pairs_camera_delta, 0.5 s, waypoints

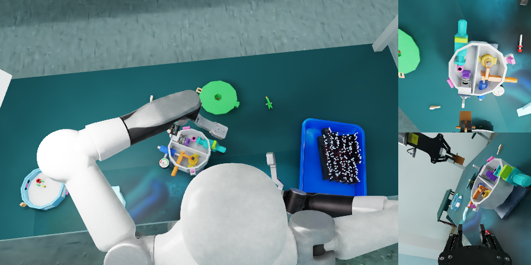R 99 175 1116, -92 -27 28, 30 -4 95, 34. L -85 -19 1103, -17 22 96, -31 91 -27, 4. Camera 1260, -1 -36 -93

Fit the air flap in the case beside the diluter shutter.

R: position x=+0 y=+0 z=+0 rotation rx=+0.1 ry=+0.0 rz=+0.0 grip=+1 | L: position x=+26 y=+21 z=+57 rotation rx=+1.7 ry=-15.9 rz=+8.2 grip=-4
